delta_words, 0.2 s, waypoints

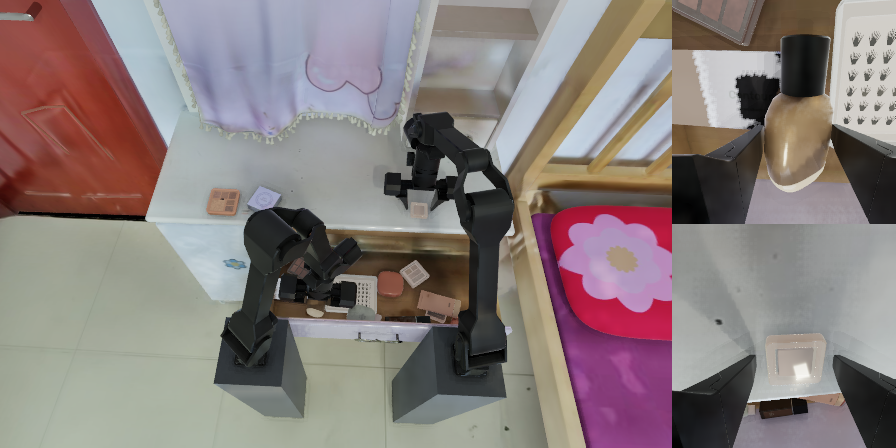R 218 857 557, 4 98 -18, 99 -7 -12, 57. L -47 993 354, -12 99 2, 99 13 -8, 46. Camera 876, 1 86 51, 100 -1 0

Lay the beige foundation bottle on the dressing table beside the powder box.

R up 16 tipaway 0 close 1 L up 18 tipaway 0 close 45
